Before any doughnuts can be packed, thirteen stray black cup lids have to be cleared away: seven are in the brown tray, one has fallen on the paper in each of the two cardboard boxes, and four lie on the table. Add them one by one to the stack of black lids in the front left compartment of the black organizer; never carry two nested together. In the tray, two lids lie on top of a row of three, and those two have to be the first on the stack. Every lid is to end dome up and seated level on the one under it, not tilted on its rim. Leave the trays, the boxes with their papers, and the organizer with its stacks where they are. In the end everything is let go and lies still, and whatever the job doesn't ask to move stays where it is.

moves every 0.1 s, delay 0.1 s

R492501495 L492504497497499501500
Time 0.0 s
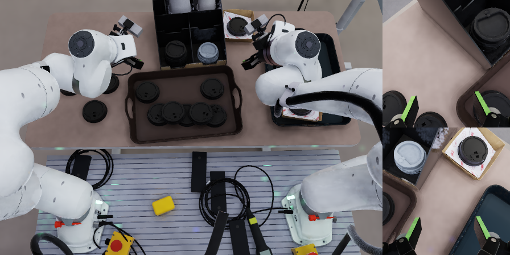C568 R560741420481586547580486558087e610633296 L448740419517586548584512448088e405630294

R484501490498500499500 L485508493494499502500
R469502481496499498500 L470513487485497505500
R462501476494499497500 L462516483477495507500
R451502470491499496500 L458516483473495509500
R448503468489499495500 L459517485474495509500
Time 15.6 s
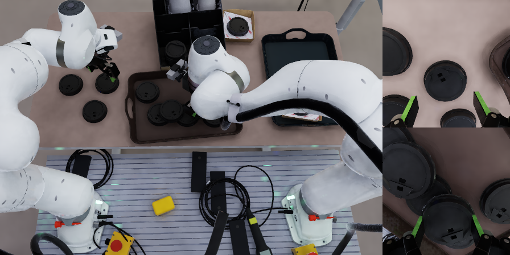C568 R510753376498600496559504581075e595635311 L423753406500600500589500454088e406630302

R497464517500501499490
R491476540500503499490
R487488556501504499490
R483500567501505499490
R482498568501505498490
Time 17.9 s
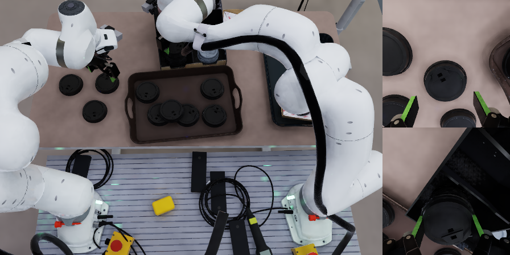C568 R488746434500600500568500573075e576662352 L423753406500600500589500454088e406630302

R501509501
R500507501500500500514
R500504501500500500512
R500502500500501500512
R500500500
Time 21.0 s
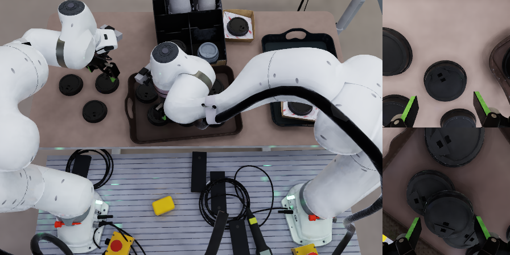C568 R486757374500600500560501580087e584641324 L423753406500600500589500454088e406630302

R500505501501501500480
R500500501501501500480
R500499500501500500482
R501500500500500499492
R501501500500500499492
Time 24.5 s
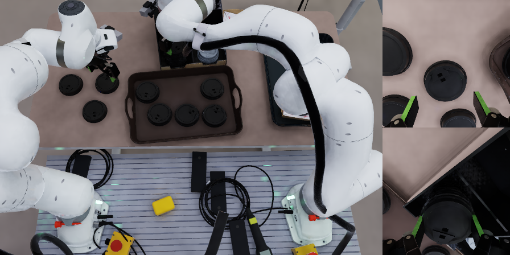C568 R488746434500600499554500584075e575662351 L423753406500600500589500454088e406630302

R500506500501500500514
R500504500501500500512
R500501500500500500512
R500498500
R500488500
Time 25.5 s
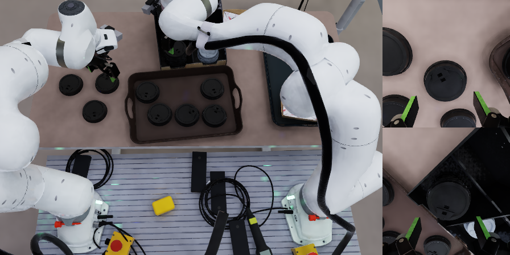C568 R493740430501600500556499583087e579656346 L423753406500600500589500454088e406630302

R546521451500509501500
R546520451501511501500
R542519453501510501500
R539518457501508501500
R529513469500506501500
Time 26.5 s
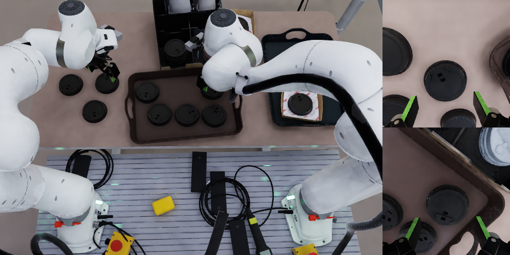C568 R523752399500600500572500569087e596636317 L423753406500600500589500454088e406630302

R499508501500502500500
R499517501500503500500
R499525501
R500526501
R500519501
R500514501
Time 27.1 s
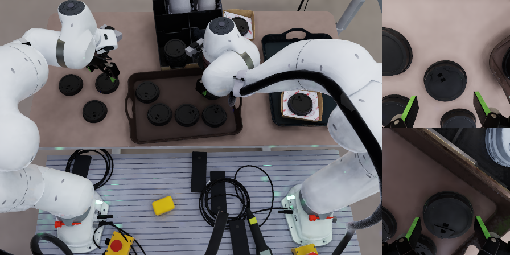C568 R523762399500600500574500567087e594638322 L423753406500600500589500454088e406630302

R500505500500500500480
R501500500500500500480
R501498500500500500482
R501499499500500500492
R500500499500500500492
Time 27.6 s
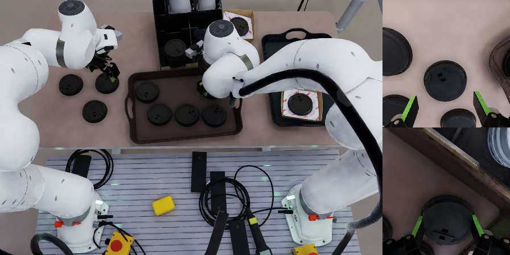C568 R523764400500600500574500567075e594638323 L423753406500600500589500454088e406630302

R500500499500500500492
R500491499
R500482499
R498467501
R496459503
R486462513
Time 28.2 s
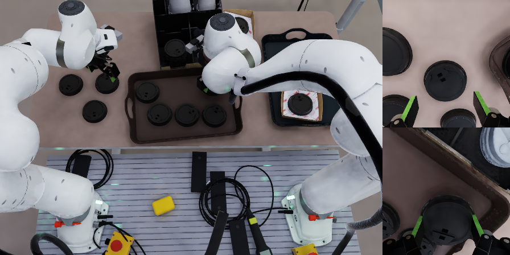C568 R523754400500600500574500567075e595637321 L423753406500600500589500454088e406630302

R478469522500498500490
R466482535499497500490
R461488542499497499490
R461490542500497499490
R464489538500497499490
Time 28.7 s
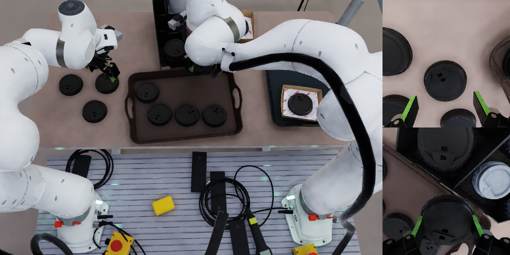C568 R508742415499600500571501571075e590642330 L423753406500600500589500454088e406630302

R475490527
R482493520
R493497510
R498499502
R501499500
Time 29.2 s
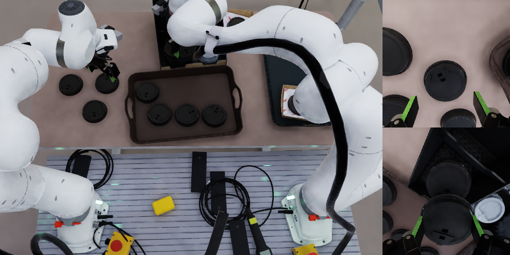C568 R497739425499600500569501572075e582651342 L423753406500600500589500454088e406630302

hold
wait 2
R491503511
R480505521500499500490
R476510525
R479512522500498499490
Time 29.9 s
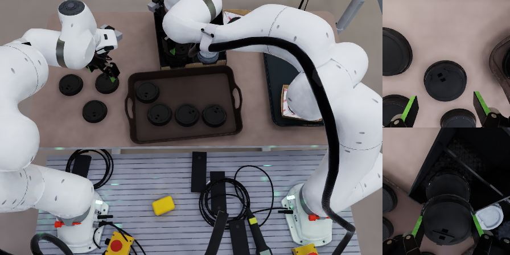C568 R492740430499600500569500573075e579655345 L423753406500600500589500454088e406630302

R490510511
R497511503
R502510500
R501509501
R500506500500500500514
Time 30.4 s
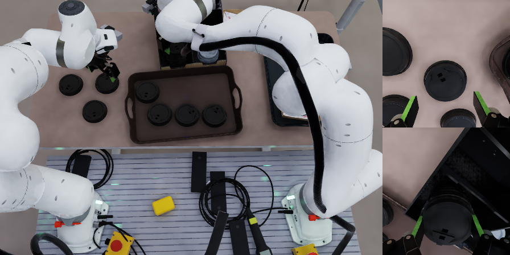C568 R488746434500600500568500574075e574662351 L423753406500600500589500454088e406630302

R500505501500500500512
R500502501500500501512
hold
R500490500
R500481499
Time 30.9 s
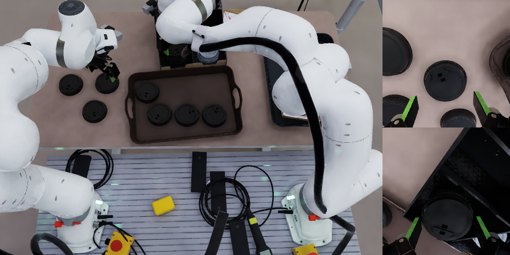C568 R488747434500600501568500574087e575661350 L423753406500600500589500454088e406630302

R502475488
R504479477499501500500
R507495457
R509509445500502500500
R511519435500504500500
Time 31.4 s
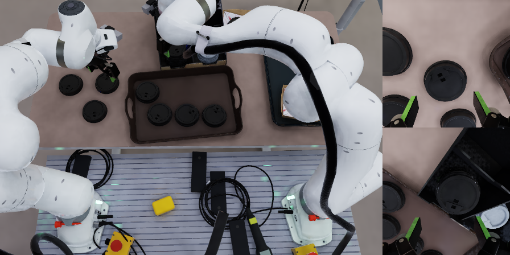C568 R490739422500600500569500573087e579653342 L423753406500600500589500454088e406630302

R511518435500504501500
R510516435501503501500
R511517435501504501500
R510517439500503501500
R509515445500502501500
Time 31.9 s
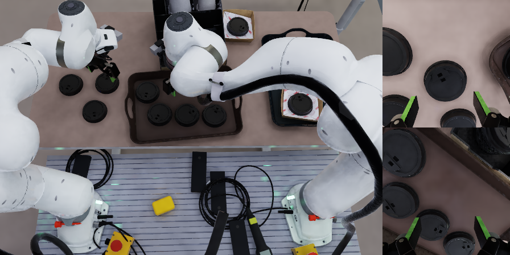C568 R496748388500600500573500568087e588640323 L423753406500600500589500454088e406630302

R507511460
R504508471
R502504488
R500502498
hold
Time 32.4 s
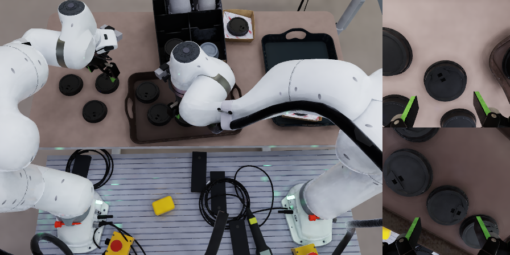C568 R499752372500600500574500567087e592636313 L423753406500600500589500454088e406630302

hold
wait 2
R500509499
R500517499
R501525499
R500526500
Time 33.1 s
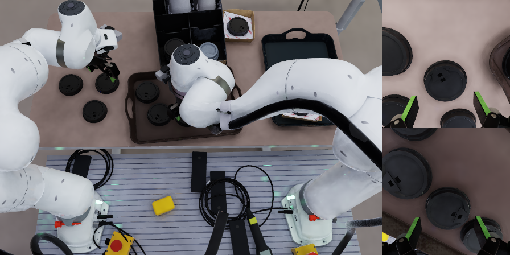C568 R499756372500600500574500567087e591637315 L423753406500600500589500454088e406630302

R500520501
R500514501
R501504501501501500480
R501499500501501500480
R501498500500500499482
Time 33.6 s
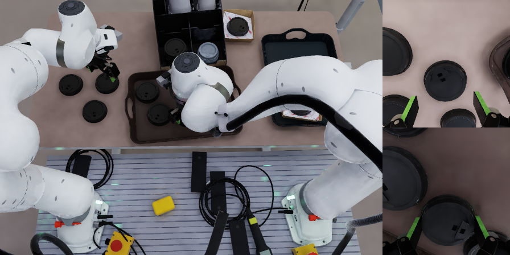C568 R499764372499600500575500567080e588638319 L423753406500600500589500454088e406630302

R501499499500500499491
R500500500500500500492
R500500500500500500492
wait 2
R500491500 L500509499500502500500
R500482500 L500518499500504500500
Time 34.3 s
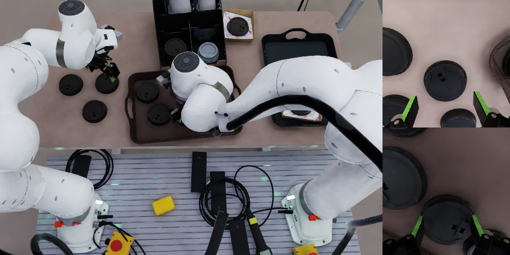C568 R499763372500600500575500567075e589638318 L423753406500600500588500453088e406631303

R501465503 L500526500
R501456506500498500490 L501527501
R501462523500496500490 L501520501
R501473537499495500490 L501514500
R501486555499493500490 L501503500501500500479
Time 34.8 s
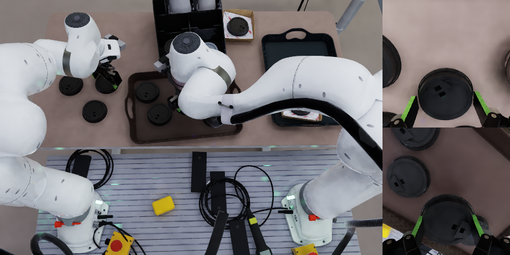C568 R499746379499600501572500569075e592636315 L423765406500600500587500451088e407631309

R500489563499490499490 L501499500500500500479
R500489565499489499490 L500498500500500500482
R499489565499490499490 L500499499500500500491
R500489561500492500490 L500499500500500500492
R499490555500493500490 L500499500500500500492
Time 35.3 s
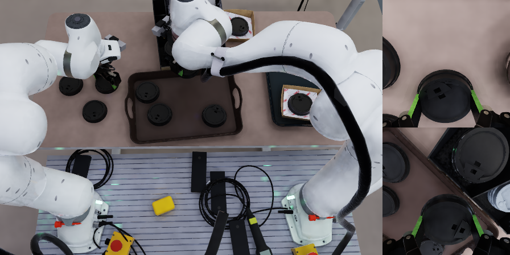C568 R499740412500600500559500581075e586643331 L423765406500600500587500451075e407632309

R499492540500495500490
R499494528499497499490
R500497511
R500498503
hold
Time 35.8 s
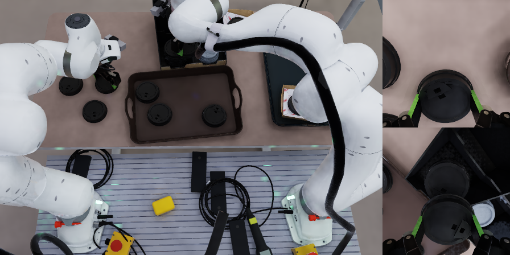C568 R499738427500600500554500584075e582651342 L423765406500600500587500451075e407631309

hold
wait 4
R489502509
R477504516
R471509519500499500490
R475512517
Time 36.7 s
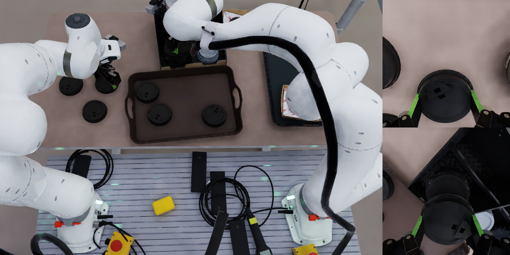C568 R493739431500600500553500585075e579655345 L423765406500600500587500451075e407631309

R488511510
R497511504
R501510500
R500508500
R500506500500500500514
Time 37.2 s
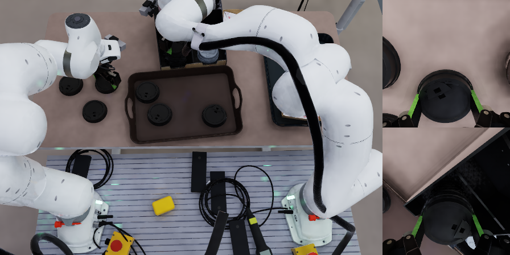C568 R488745434500600500553500585075e574661350 L423765406500600500587500451075e407631309

R500504500500500500512
R499502500500500500512
R499500501
R500489501 L500490500
R500478500 L500479500
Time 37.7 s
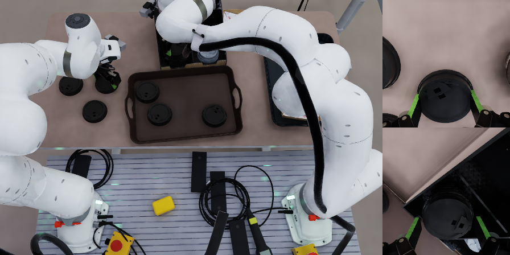C568 R488746434500600500553500585087e575661350 L423765406500600500587500451075e407631308

R502460500 L504462501
R503450500 L508454501500501500490
R516457508 L526461507500504500490
R528470514 L540472511499505500490
R547490525 L558486517499507500490
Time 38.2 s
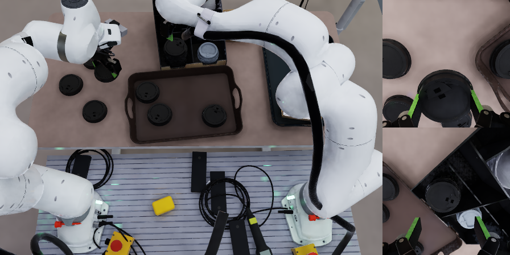C568 R493725437500600501553499585087e577658348 L430745408500600501585501447075e406631301

R556497530 L564489521499509500490
R562501531 L567490522499509500490
R559501531 L566490522499508500490
R549500526500517501500 L561491521499507499490
R541500522500533501500 L557492520499507500490
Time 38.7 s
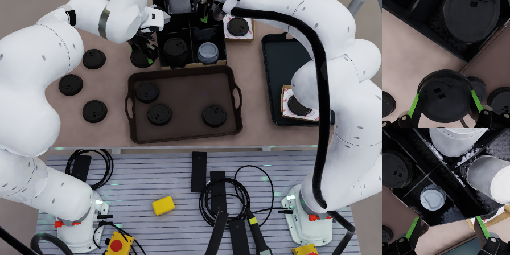C568 R523724454500600500558500582087e587655351 L463739419500600500576500434075e414633315

R531501516500536500500 L541494515500504500490
R527500514499536500500 L530495511500502500490
R524500514499537501500 L511498504
R524500515500537501500 L503500502
R522504513500536500500 L500502501
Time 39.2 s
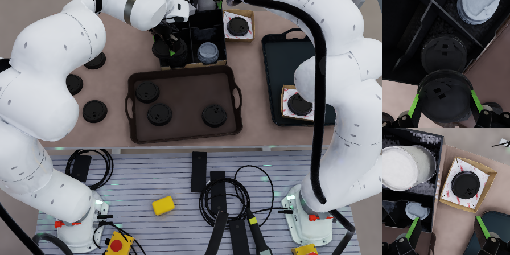C568 R541724464500600500597500526087e590656353 L479736425500600500572500430075e421637324

R521506512500537500500 L500502501
R517514511499537500500 L501502500
R515519511500536501500
R508526507500536501500
R504529503500537500500
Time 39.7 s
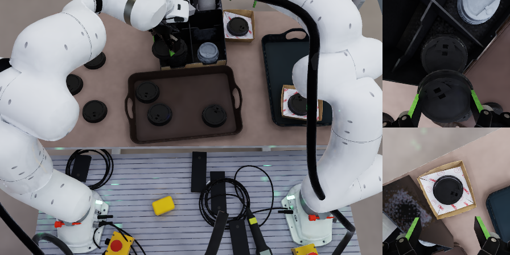C568 R551730470500600500590500457087e590659356 L479736425500600500572500430075e421637324

R499534500500537500500
R497537501500537500500
R498535500500529500500
R499529501500520500500
R498514501500510501500
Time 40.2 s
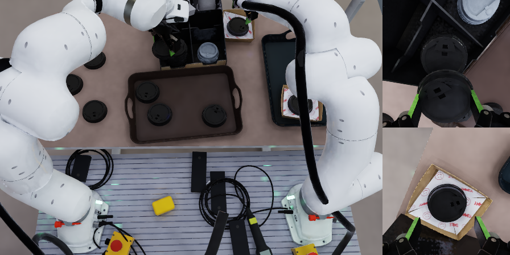C568 R552748470500600500548500412087e588661357 L479737425500600500572500430075e421637324

R499503500
R499498500
hold
hold
hold
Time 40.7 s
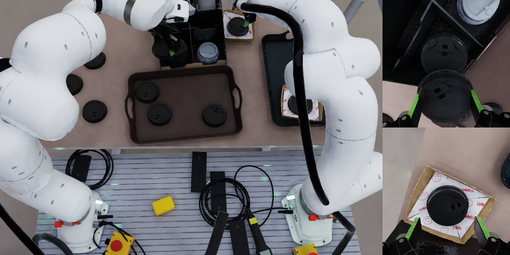C568 R552750470500600500543500410087e587662358 L479737425500600500572500430075e421638325

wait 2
L510502510
L521505519
L525509523
L521511519499501501490
L509509510
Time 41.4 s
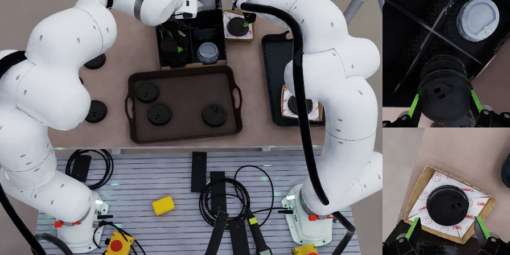C568 R552750470499600500543500410087e587662358 L487740432501600500571499430075e425642332

L502510504
L498510500
L499509501
L499506501501500501514
L499504501501500501512
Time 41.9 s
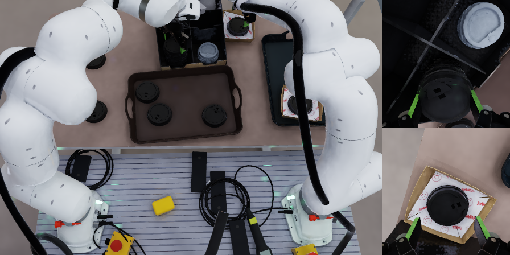C568 R552750470499600500543500410087e587662358 L489745434501600499571499429075e427644335

L499501500501500501512
L499499500
L499489500
L499479500
L493475491500499501500
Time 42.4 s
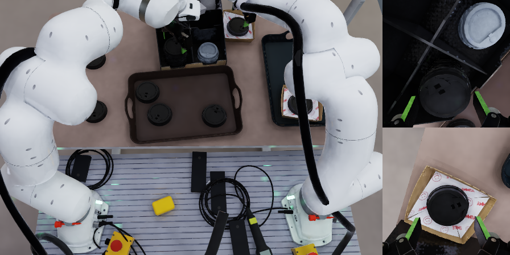C568 R552750470499600500543500410087e587662358 L489743434501600500571500429087e426644334

L488480483499498501500
L477499467500495500500
L468513458500493500500
L462523449501491500500
L463523449501490499500
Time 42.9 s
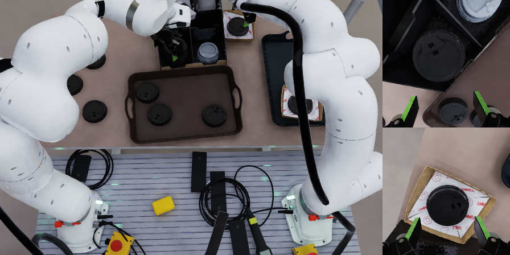C568 R552750470499600500543500410087e587662358 L478741419500600499576500435087e420636322

L465521452501491499500
L467520456501492500500
L476514469500495500500
L484510478
L493504491
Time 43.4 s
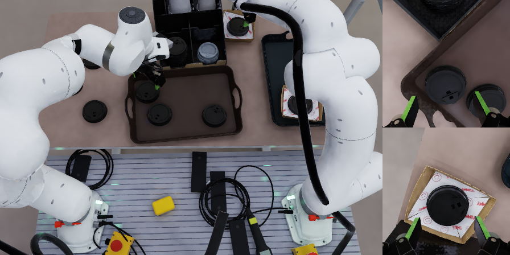C568 R552750470499600500543500410087e587662358 L463751397500600500584500446087e411631304

L498501497
L501498500
hold
hold
hold
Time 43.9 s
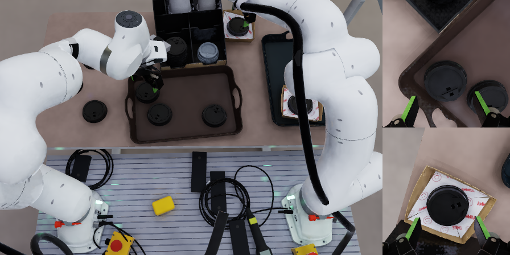C568 R552750470499600500543500410087e587662358 L462752396500600500584500446087e411631303

hold
L500509500
L500518499
L501527500
L501528501
L500521502
L500515502
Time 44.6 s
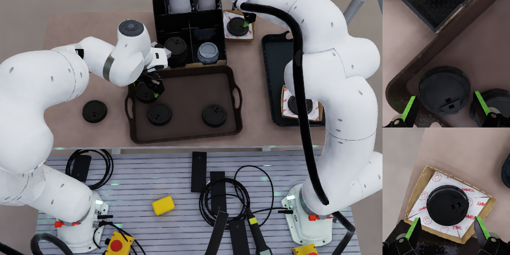C568 R552750470499600500543500410087e587662358 L462761395501600499584499446087e413631307

L500505501501500501480
L499500501501500501480
L500499501501500500482
L499500500500500500491
L499501500500500500492
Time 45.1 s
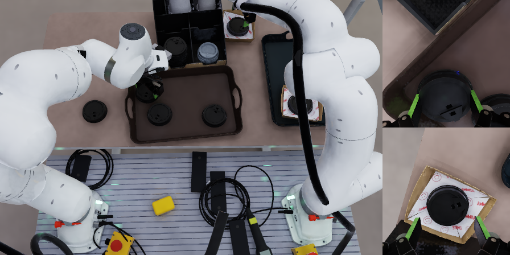C568 R552750470499600500543500410087e587662358 L462763396500600500584500446075e413632308

L499501500500500500492
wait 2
R499508500501500502500 L500489500
R499517501502500505500 L500478500
R500525501502500504500 L504460505
R501526499 L507451509
R497518499 L520457526
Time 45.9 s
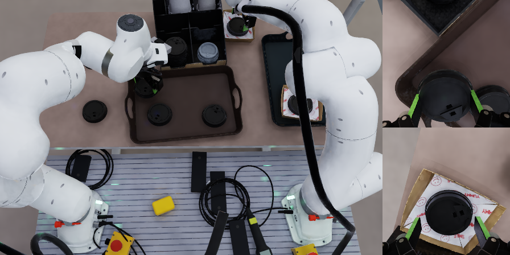C568 R552758471495600501543503410087e588662358 L463752397501600501584500446075e412631305

R497514500 L529468539
R500504500500500500480 L537480550
R500499500500500500480 L537483552
R500498500500500500482 L527484539
R500499499500500500492 L519488526
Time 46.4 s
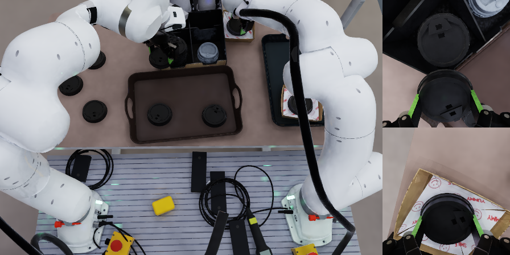C568 R551762471495600501543503410075e587664359 L478737419501600500584499446075e418635318

R500500499500500500492 L507495511
R500500499500500500492 L502498503
hold
hold
hold
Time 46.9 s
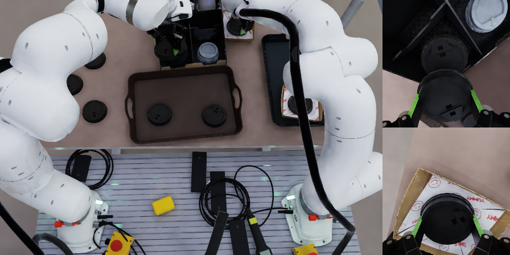C568 R551762470495600501543503410075e587664359 L481735424501600500584499446075e421637324

hold
hold
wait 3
L508502511
L517505522
L521510528
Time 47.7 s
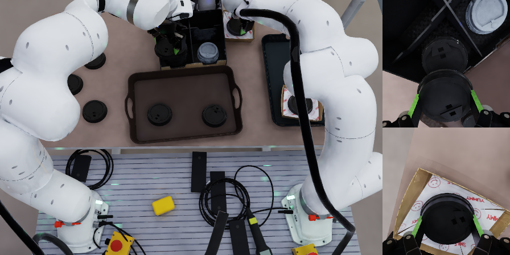C568 R551762470495600501543503410075e587664359 L483736426500600500584500446075e422638325

L518513524
L509511513
L503510504
R500490500 L500510500
R500480500 L500510501
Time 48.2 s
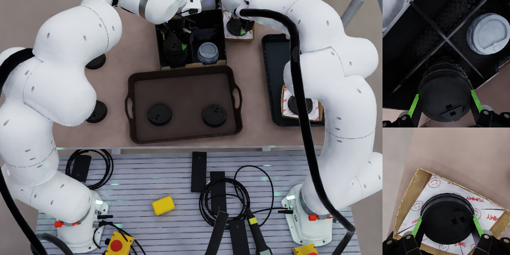C568 R551762471495600501543503410075e587663359 L488742434500600500584500446075e426644335

R501459500 L500508501500501500514
R501447500 L500505502500501500512
R501438499500495500490 L501502502501500500512
R500437498500491499490 L501500502
R492448493500482499490 L500491501
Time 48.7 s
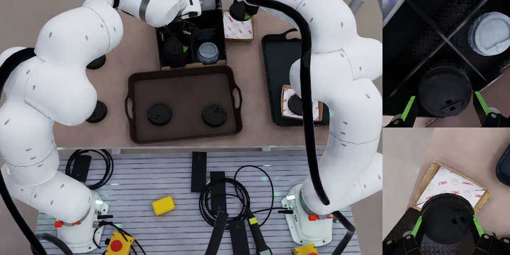C568 R551737470495600502547504412075e589658355 L488744434500600500584500446087e427644335

R483458488499475499490 L500482500
R471479479500471499490 L495469500
R466490472500467499490 L491464500
R463499469500466499490 L474478501
R465500471501466499490 L460495501
